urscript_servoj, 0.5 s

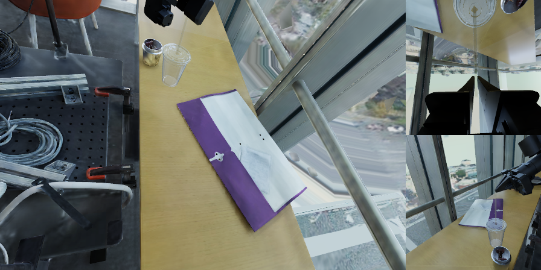R joints 20 105 86 -11 -18 170, 490 233 289, 67 57 -48, -64 77 1, 4. Camera 347 -320 518, 37 50 -79, 93 -16 33
servoj([0.3471, 1.8305, 1.5001, -0.1983, -0.3090, 2.9736])
rq_move(243)

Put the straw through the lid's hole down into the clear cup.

servoj([0.3440, 1.8687, 1.3467, -0.0076, -0.3196, 2.9672])
rq_move(255)
